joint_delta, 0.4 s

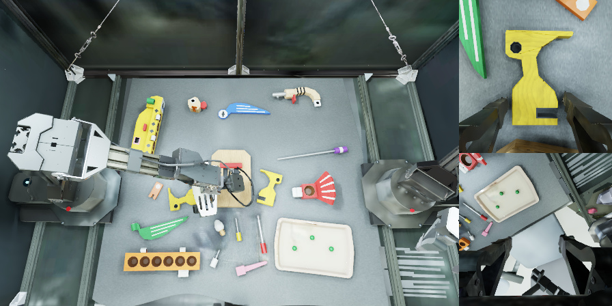R joints 52 -38 18 0 92 -1, -167 -343 317, -23 18 -95, -58 -81 -1, 60. L joints 0 22 18 -2 66 -12, -10 139 15, -3 27 -96, 98 20 2, 59. Camera -146 29 828, 32 1 -95, 1 -100 0

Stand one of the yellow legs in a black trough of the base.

L497503496503505500459
